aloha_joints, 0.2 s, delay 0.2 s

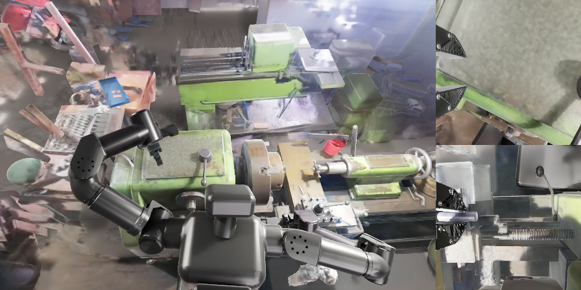R joints -113 -102 165 -144 24 43 41, 206 -328 -171, 19 3 -98, 97 13 19, 13. L joints 21 129 30 -117 77 67 -41, 385 337 117, 0 0 -100, -84 -55 0, 39. Camera -200 23 1154, 56 2 -83, 7 -100 2
[0.367, 2.253, 0.528, -2.038, 1.349, 1.169, -0.708, 0.38, -1.967, -1.774, 2.883, -2.520, 0.423, 0.748, 0.707, 0.13]

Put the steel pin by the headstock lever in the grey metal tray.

[0.367, 2.253, 0.528, -2.038, 1.349, 1.169, -0.708, 0.39, -1.873, -1.777, 2.896, -2.341, 0.404, 0.600, 0.525, 0.00]
